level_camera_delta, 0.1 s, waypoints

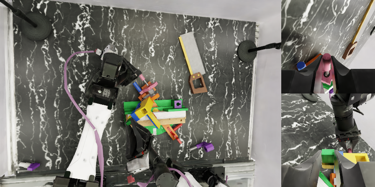R 61 557 -147, -62 -1 79, 69 -49 54, 21. L 102 657 44, 56 72 41, 56 -69 45, 13. Camera 723, 18 98 -7, 98 -18 0

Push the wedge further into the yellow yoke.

R500500500499501500493 L502500497500501500487
